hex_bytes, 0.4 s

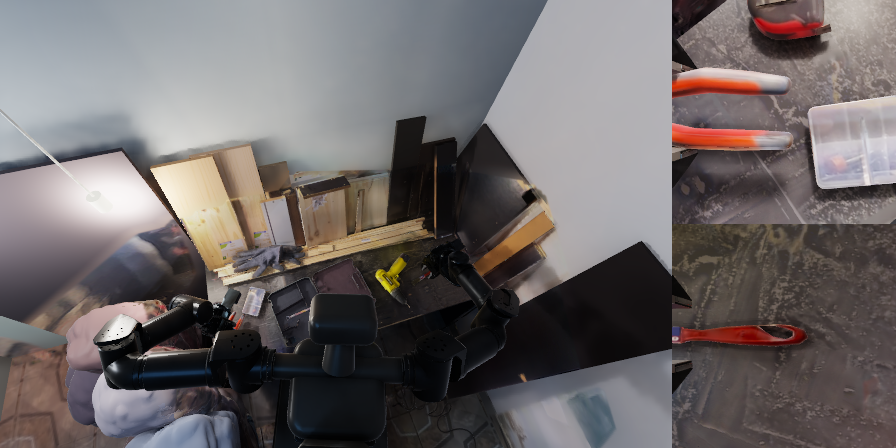R 431 1349 534, 0 100 0, 52 0 -85, 38. L -390 1328 267, -1 100 -1, 95 0 -32, 50. Camera 1393, 2 87 50, 100 -2 0

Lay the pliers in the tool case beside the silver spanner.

800800800800800800A4B940A937758007FF903AAB
